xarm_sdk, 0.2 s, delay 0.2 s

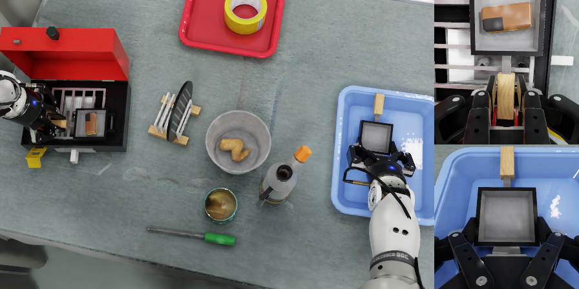R 563 -342 25, 81 6 -59, 7 -100 0, 77. L 437 391 74, 12 -24 -96, -97 -23 -6, 27. Camera 156 -42 1052, 30 6 -95, 21 -98 0
right.set_servo_cartesian([562.6, -341.8, 25.1, -179.9, -54.1, 3.9])
right.set_gripper_position(739)
left.set_servo_cartesian([437.4, 391.3, 74.3, -176.2, -14.9, -77.7])
left.set_gripper_position(263)

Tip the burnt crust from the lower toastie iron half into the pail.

right.set_servo_cartesian([560.0, -339.2, 28.8, -179.9, -54.1, 4.3])
right.set_gripper_position(850)
left.set_servo_cartesian([438.5, 391.4, 74.6, -176.2, -14.8, -77.8])
left.set_gripper_position(0)
